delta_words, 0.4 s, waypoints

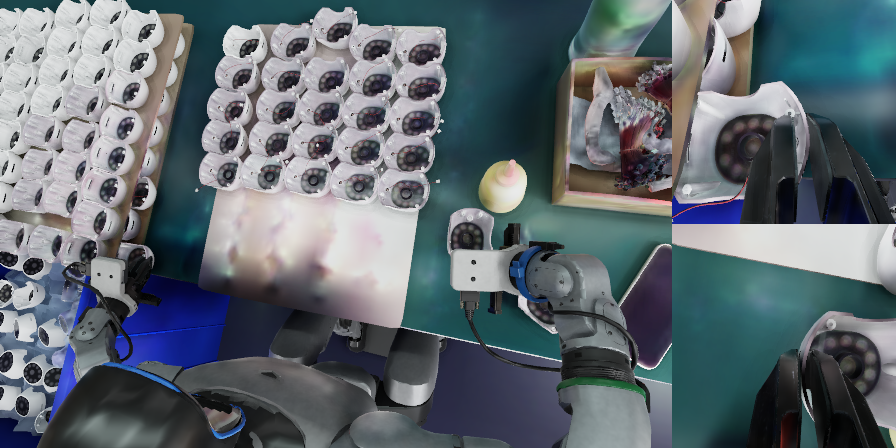R 17 657 55, -61 77 18, 7 -18 98, 6. L -543 668 71, 0 63 78, 96 21 -17, 7. Camera 709, -26 95 17, 96 27 0

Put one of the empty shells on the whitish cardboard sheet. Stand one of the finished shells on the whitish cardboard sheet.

R left 13 up 6 away 2 tipnear 1 cw 2 tipleft 3 close 6 L right 25 near 4 tipright 1 close 7
